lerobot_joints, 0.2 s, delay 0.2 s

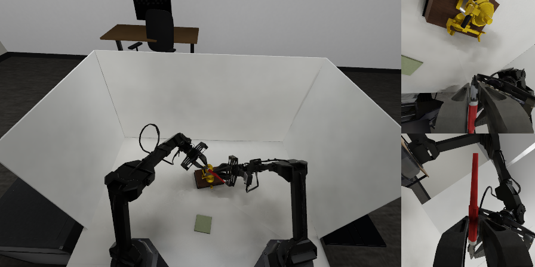R joints 10 40 17 91 109 153, 322 -25 233, -33 89 30, 55 -8 83, 13. L joints -21 18 4 -40 68 -42, 374 22 212, -14 -59 -80, 64 -67 39, 10. Camera -114 69 943, 70 -3 -72, -1 -100 3
{"right_j1.pos": 10.1, "right_j2.pos": 40.4, "right_j3.pos": 17.1, "right_j4.pos": 90.9, "right_j5.pos": 108.9, "right_j6.pos": 153.2, "right_grip.pos": 19, "left_j1.pos": -20.6, "left_j2.pos": 18.2, "left_j3.pos": 3.7, "left_j4.pos": -39.8, "left_j5.pos": 67.9, "left_j6.pos": -42.2, "left_grip.pos": 15}

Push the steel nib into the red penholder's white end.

{"right_j1.pos": 10.0, "right_j2.pos": 40.4, "right_j3.pos": 17.1, "right_j4.pos": 90.9, "right_j5.pos": 108.9, "right_j6.pos": 153.2, "right_grip.pos": 1, "left_j1.pos": -21.6, "left_j2.pos": 16.8, "left_j3.pos": 4.9, "left_j4.pos": -39.9, "left_j5.pos": 67.6, "left_j6.pos": -43.1, "left_grip.pos": 0}
